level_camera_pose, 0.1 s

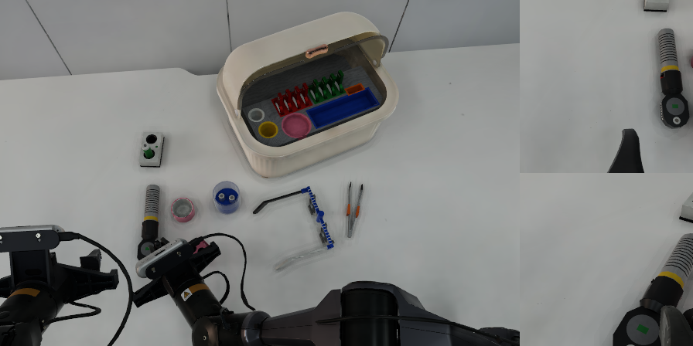R -183 797 234, -55 43 72, 81 8 58, 18. L -276 653 175, -5 76 65, 100 0 7, 59. Camera 896, 0 90 44, 100 0 0
R454699309445543572581508558018 L431663294495576565600500507059

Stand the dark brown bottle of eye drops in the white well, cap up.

R452681311427529562568521570013 L431663294496576565600500507060
